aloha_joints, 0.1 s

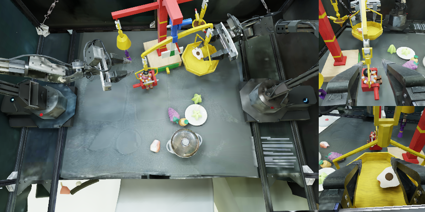R joints -70 -3 52 83 77 -137, 159 -184 182, -29 92 -25, 95 30 -1, 50. L joints 9 -24 62 -16 -24 14, 82 101 219, 24 -94 -25, -97 -25 0, 32. Camera -257 -3 828, 29 0 -96, -2 -100 0
[0.149, -0.425, 1.076, -0.285, -0.417, 0.251, 0.51, -1.230, -0.058, 0.910, 1.446, 1.339, -2.389, 0.80]

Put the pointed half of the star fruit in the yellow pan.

[0.149, -0.425, 1.076, -0.285, -0.417, 0.251, 0.50, -1.412, -0.084, 0.906, 1.317, 1.455, -2.385, 0.79]
